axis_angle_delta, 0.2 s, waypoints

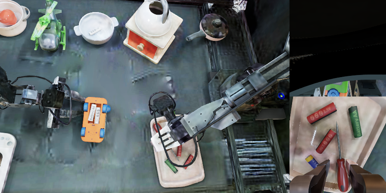R -154 -202 25, 0 -2 -100, -41 91 -2, 29. L -36 59 14, -4 -91 -41, 98 -12 16, 22. Camera -253 3 713, 33 -18 -92, -7 -98 17

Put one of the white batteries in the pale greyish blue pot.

right position: -0.3 0.7 5.9; rotation: 0.89 0.45 0.06 1.7; gripper: 3.0
left position: 0.0 0.0 0.0; gripper: 0.0
